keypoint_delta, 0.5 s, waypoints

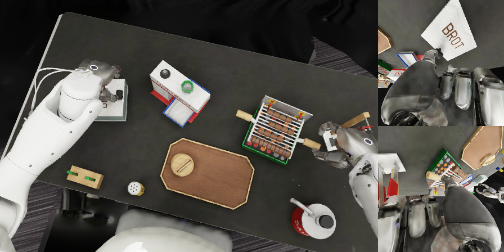R 363 834 180, -31 94 15, -43 0 -90, 42, tips -45 -75 202, -41 -125 201, -17 -80 100, 3 -81 93, 21 -87 83. L -228 864 359, -1 100 4, -2 -4 100, 56, tips -41 71 200, -40 138 201, -12 80 100, 7 81 93, 26 87 83. Camera 972, 0 96 26, 100 0 0

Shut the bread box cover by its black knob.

R500501500501499504498500495t500499500i500501500 L479472480501502456499497529t509519494i509476495r500500500
